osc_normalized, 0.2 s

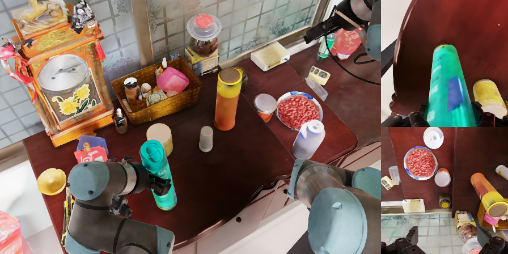R 379 -413 422, 47 1 -88, 1 100 2, 87. L 322 119 196, 18 -53 -83, 91 42 -7, 65. Camera -98 252 1118, 47 -27 -84, -49 -87 0

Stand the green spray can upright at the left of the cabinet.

[0.000, 0.000, 0.000, 0.000, 0.000, 0.000, -0.99, 0.004, 0.036, -0.008, 0.015, -0.034, -0.061, 0.44]
